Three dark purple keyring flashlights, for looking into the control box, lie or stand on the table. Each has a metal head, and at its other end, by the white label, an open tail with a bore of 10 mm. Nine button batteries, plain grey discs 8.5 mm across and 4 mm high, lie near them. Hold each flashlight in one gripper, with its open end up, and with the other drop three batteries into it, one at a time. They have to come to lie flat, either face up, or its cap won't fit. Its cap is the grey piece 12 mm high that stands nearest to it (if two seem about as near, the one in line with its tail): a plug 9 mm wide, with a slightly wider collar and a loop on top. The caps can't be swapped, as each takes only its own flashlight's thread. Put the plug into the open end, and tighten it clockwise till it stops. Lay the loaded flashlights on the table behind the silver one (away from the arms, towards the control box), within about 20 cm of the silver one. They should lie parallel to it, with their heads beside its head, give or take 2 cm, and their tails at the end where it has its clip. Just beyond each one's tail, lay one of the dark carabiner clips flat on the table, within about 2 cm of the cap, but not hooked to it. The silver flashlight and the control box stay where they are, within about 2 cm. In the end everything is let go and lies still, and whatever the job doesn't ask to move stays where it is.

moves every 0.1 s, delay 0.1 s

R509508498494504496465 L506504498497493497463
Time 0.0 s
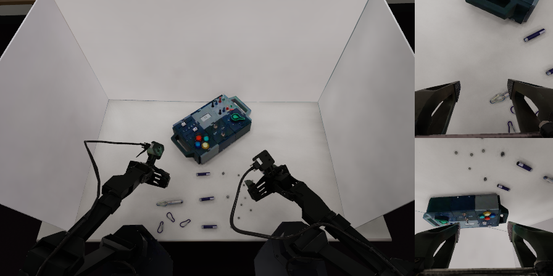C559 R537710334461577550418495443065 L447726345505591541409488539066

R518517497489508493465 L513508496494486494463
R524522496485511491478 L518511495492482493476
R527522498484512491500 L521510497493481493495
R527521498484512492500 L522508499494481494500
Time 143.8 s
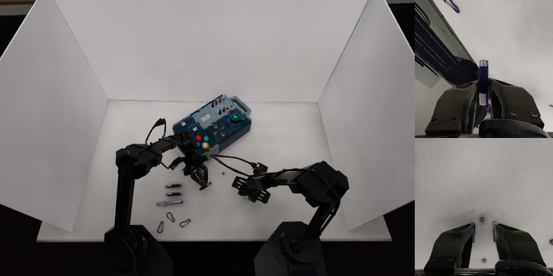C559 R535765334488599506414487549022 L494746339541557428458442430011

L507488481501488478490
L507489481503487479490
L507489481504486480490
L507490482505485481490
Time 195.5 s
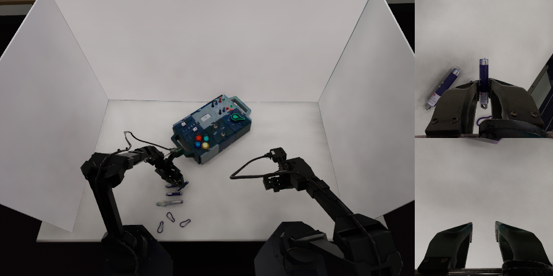C559 R564734331500600500402500482029 L468758344548583470438556555011

L491503522519517501490
L491502523519518501490
L492501523518518502490
L492501522518518502490
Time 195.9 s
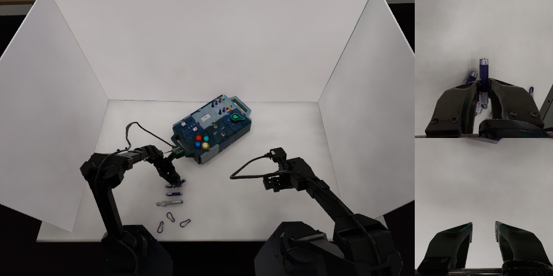C559 R564734331500600500402500481029 L463760348540589476451542576011

L492501523518518502490
L492502522517518502490
L493503520517518503490
L493503520517518503490
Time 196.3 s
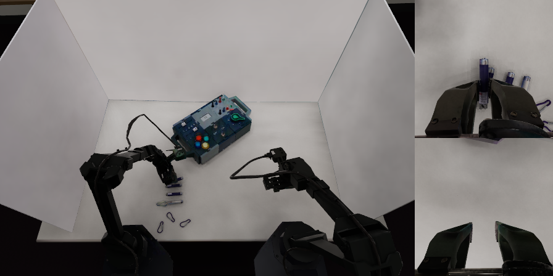C559 R564734331500600500402500481029 L459763353533593485469526591011

L496505515516518504490
L498507510514517504490
L502506506510513503490
L504505504506507501490
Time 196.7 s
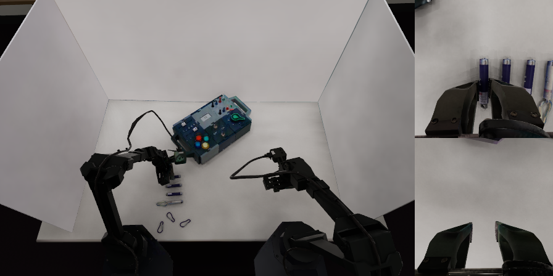C559 R564734331500600500402500481029 L456765357526596495487509599011

L504506502503504500490
L504507501
L504509500
L504509500
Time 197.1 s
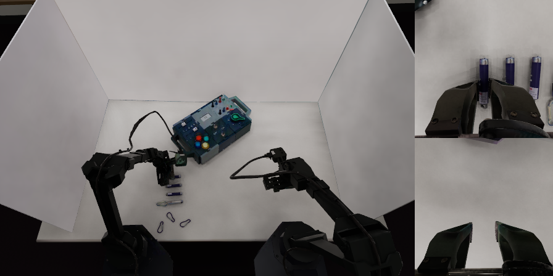C559 R564734331500600500402500482029 L456767358525597497491505599011

L504507500
L504504501
L503503500
L503503501
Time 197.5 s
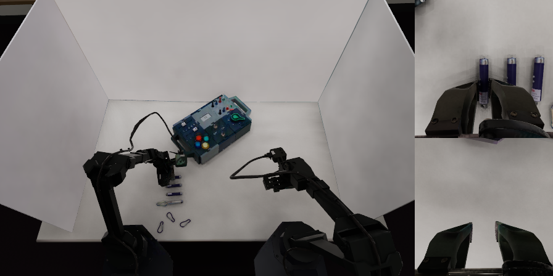C559 R564734331500600500402500482029 L456768358525597497491505599011

L504503500
L503503500
L503503500
L503503500
L503503500
L504503500
L503503500
L503503500
L504503499
L504503500
L503503500
L504503499
L504502501
L503503500
L504503499500501500514
L503502500500500500512
L503502500500501500509
L503502501
L502502500
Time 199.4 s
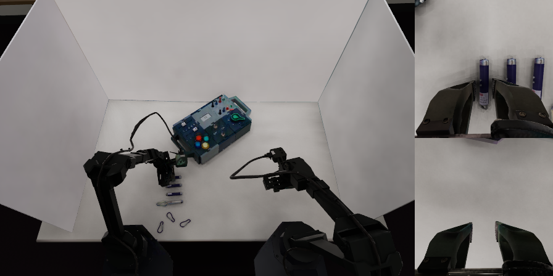C559 R564734331500600500402500482029 L456769358525597497491505599021

L502502499
L499493500
L498482501
L496468493500498501514
L496458486499496502514
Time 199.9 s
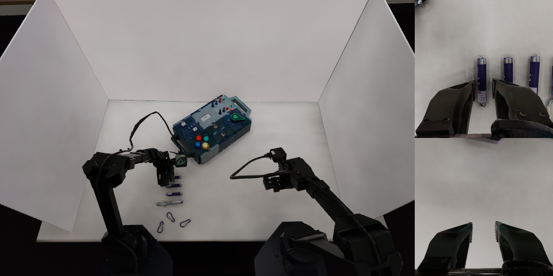C559 R564734331500600500402500482029 L456766357525597496492506600025

L501470474498495504508
L507485465497495506500
L512495465497496506500
L513498465498496506500
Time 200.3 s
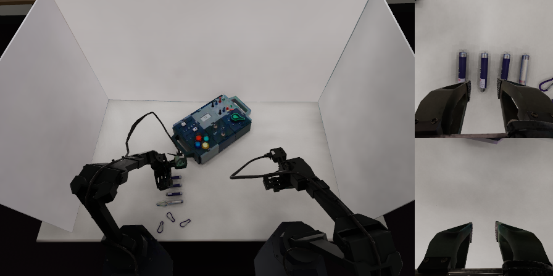C559 R564734331500600500402500482029 L456758347519598493484510598035

L512500464499495505500
L512501466500495505500
L513501466500495505500
L513501464500495505500
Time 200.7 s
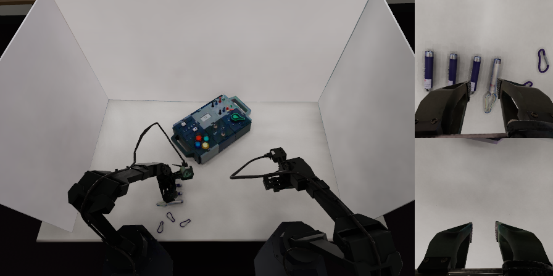C559 R564734331500600500402500482029 L460758334513599492476511596035

L512501466500496504500
L512502466501496504500
L513502464502496504500
L512502466502496504500
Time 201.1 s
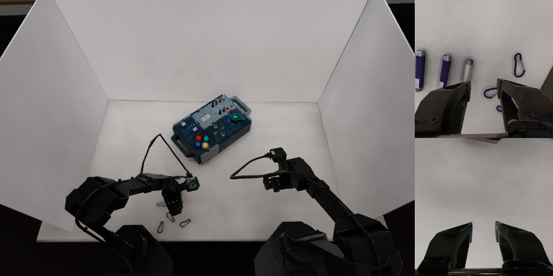C559 R564734331500600500402500482029 L464759322507599492467510594035

L511503470502497503500
L509504476502498502500
L508505480502498501500
L507504483502498501500
